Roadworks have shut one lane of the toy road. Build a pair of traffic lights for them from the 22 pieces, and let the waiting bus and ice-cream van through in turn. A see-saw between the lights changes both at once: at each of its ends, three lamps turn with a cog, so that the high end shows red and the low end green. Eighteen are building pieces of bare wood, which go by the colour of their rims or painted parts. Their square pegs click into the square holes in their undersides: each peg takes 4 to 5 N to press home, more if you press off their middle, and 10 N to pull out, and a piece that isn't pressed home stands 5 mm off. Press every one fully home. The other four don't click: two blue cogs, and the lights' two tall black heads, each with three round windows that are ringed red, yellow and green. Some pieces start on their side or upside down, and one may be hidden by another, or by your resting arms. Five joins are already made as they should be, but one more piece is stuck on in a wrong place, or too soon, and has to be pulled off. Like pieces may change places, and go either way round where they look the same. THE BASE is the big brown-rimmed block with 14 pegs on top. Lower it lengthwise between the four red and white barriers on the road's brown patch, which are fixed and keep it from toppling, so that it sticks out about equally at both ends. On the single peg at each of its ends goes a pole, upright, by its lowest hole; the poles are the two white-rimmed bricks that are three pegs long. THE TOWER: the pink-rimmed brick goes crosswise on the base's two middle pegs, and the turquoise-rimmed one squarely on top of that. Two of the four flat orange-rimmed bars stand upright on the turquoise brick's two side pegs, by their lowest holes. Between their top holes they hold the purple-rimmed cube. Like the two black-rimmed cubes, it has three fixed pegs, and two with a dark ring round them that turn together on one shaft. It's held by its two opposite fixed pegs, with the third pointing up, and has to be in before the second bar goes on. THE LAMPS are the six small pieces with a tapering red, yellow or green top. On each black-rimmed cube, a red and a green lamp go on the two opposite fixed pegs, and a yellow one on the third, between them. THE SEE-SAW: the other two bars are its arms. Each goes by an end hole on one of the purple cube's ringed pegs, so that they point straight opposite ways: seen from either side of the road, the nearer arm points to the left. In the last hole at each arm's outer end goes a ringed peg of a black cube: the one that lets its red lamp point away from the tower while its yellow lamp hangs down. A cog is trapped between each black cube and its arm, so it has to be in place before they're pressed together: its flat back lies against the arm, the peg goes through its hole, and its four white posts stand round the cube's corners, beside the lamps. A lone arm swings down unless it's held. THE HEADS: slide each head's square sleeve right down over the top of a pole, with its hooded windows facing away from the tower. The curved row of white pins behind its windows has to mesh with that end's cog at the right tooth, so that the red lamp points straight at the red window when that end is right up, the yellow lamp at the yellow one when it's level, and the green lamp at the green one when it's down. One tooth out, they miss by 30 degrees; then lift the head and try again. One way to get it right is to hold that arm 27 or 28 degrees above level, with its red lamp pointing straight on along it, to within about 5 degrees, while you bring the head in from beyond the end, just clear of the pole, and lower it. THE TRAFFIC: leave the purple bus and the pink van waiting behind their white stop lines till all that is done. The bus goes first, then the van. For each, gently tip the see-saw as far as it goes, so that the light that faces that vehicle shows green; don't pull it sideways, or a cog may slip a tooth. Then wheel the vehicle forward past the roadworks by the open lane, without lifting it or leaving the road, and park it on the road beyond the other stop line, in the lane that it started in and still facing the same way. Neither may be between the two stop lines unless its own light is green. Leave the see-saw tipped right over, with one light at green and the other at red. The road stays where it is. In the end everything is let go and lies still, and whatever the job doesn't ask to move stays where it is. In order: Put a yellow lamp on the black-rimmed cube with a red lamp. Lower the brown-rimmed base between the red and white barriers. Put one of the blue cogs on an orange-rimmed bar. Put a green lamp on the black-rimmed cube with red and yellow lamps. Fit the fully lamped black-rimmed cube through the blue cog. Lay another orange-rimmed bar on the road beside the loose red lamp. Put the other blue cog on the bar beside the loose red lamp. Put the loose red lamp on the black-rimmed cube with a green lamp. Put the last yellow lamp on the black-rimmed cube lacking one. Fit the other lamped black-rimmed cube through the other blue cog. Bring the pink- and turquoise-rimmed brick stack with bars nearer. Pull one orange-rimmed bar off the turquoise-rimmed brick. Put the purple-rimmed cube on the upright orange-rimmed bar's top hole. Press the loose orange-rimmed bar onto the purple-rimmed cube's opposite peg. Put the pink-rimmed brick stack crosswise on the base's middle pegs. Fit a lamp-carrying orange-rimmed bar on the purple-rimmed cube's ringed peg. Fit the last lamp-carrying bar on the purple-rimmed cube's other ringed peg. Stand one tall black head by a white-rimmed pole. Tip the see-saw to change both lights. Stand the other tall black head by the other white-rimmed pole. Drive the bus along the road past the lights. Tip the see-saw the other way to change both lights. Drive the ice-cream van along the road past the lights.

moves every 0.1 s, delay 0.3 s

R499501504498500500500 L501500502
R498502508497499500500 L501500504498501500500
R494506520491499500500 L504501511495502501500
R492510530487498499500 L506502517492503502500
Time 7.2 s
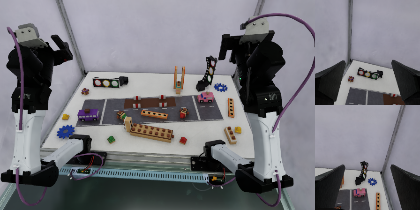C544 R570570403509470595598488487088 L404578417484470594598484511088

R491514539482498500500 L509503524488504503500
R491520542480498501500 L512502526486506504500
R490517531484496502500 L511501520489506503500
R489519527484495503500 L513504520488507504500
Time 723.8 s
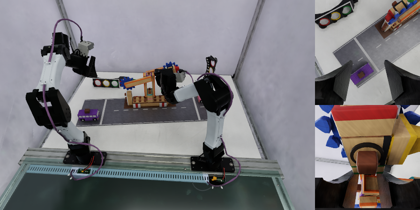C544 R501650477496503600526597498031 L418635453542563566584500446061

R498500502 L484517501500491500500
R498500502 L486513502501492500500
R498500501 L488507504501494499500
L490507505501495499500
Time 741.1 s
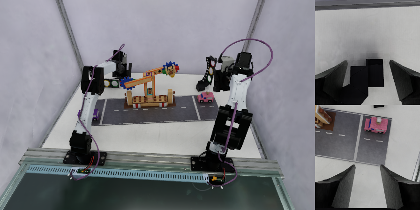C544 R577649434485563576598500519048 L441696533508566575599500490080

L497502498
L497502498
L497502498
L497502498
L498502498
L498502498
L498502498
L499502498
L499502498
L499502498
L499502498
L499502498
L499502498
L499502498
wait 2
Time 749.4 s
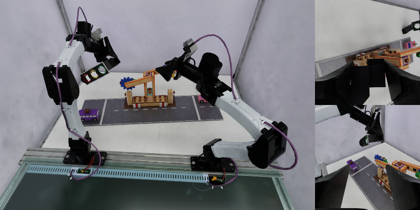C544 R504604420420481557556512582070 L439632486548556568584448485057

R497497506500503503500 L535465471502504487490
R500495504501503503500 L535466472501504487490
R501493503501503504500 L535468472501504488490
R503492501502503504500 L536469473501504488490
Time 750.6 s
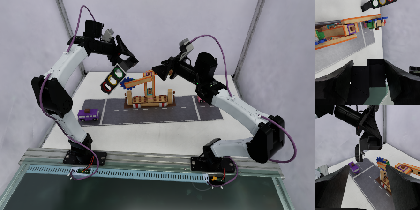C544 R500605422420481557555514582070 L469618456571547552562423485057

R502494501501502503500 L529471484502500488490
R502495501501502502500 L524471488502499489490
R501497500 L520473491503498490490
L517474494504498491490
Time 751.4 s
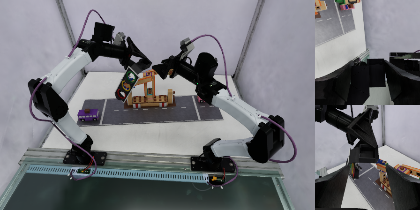C544 R501604423421479558556514581070 L485613441582541541549413490057

L508476501507497494490
L508476500507498494490
L508476500507498493490
L506477502507498494490
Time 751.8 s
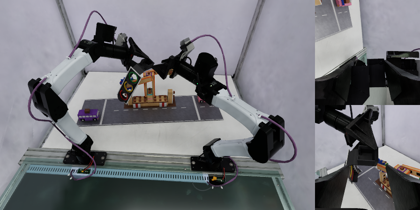C544 R501604423422479558557514581070 L488612439583540539547412492057

L505478505507497494490
L503478506508497495490
L503478507508497495490
L503479506508497496490
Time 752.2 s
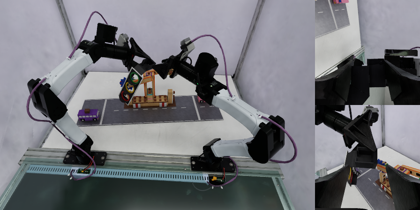C544 R501603423422478558557514581070 L489611437584539538545411493057

L503479506508497496490
L503478506508497496490
L502478507508497495490
L502478507508497495490
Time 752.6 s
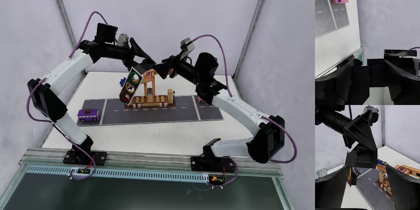C544 R501603423422478558557514581070 L489611437584539538545411493057

L502478507508497495490
L502478507509497496490
L502478507509498496490
L502479507509498496490
L502478506509498496490
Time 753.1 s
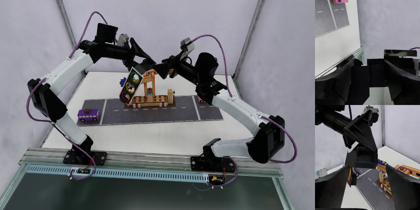C544 R501603423422478558557514581070 L490611437583539538545411494057

L502478506509498496490
L502478506509498496490
L502478507509498496490
L502478506509498496490
L502479506508498496490
L502479506508498496490
L502480505508498496490
L502480505508498496490
L502480505508498496490
L501481504507498496490
L501481504507498496490
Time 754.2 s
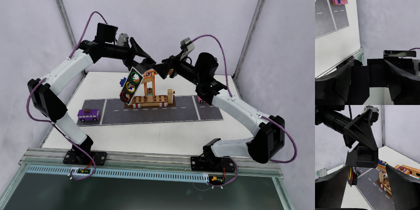C544 R501603423422478558557514581070 L490611437583539539545411493057

L501481504507498496490
L501482504507498496490
L501480505508498496490
L501478505508498496490
L502477505508498496490
L502475506509498495490
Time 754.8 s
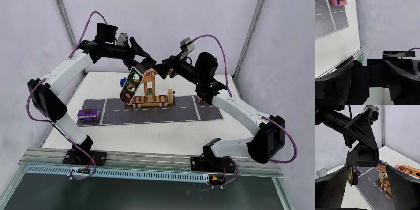C544 R501603423422478558557514581070 L490610437584538540544411492057

L502474506510497495490
L502472506510497495490
L502471506511497494490
L501470506511497494490
L501470506510498494490
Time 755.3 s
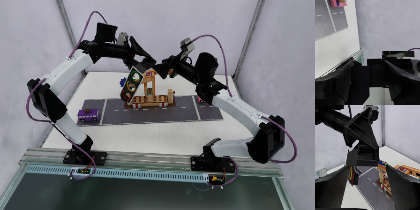C544 R501603423422478558557514581070 L490610438584537540544411491057

L501472505509498495490
L501476503507498496490
L500479502506499496490
L500482502505499497490
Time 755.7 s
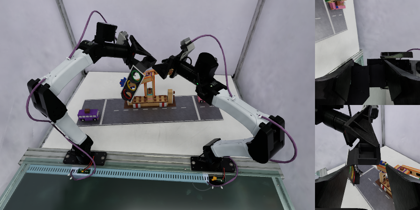C544 R501603423422478558557514581070 L490609438584535542543410490057

L500485501504499498490
L500488500503500498490
L500489500503500498490
L500488500503500498490
L500488501503500498490
L500487501503500498490
L500487501504500498490
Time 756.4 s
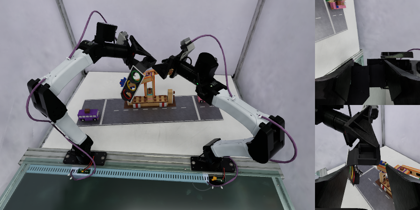C544 R501603423422478558557514581070 L490609438583536542543410490057

L500487501504500498490
L500486501504500497490
L500486501504500497490
L500486501504500497490
L500486501504500497490
L500486501504500497490
L501486501504500497490
L501487501504500497490
L501487501504500498490
L500487501504500498490
L500487501504500498490
L500488501503500498490
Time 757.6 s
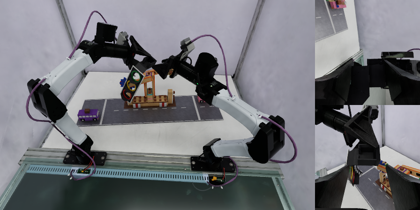C544 R501603423422478558557514581070 L490609438583536542544410490057

L500488501503500498490
L500489501503500498490
L501489500503500498490
L501489500503500498490
L501489501503500498490
L500489501503500498490
L500489501503500498490
L500489501503500498490
L500489501503500498490
L501487501504500498490
L501486501504499498490
L501487501504499498490
L501489503504499498490
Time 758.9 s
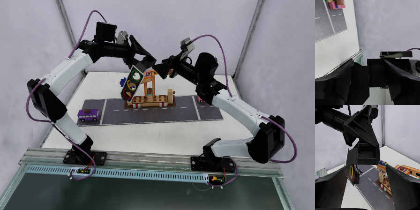C544 R501603423422478558557514581070 L490608438584535542543410490057

L501492503503499498490
L501493503503499499490
L500498502502499499490
L500501502500499500490
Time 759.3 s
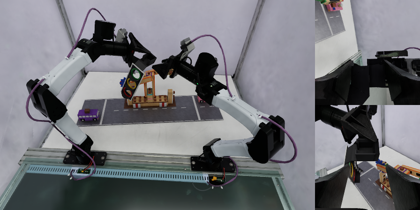C544 R501603423422478558557514581070 L490605438584533543541410488057

L500505501499499501490
L500505501
L500505501
L500505501
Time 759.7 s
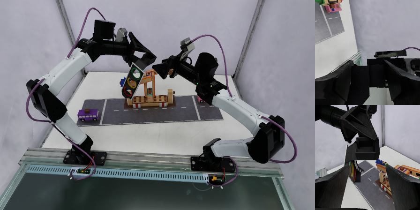C544 R501603423422478558557514581070 L490604438585532543541410487057

L500505501
L500505501
L500505501
L500505501
L500505501
L500505501
L500505501
L500505501
L500505500
L500505500
L500504500
L500503500
L500502499
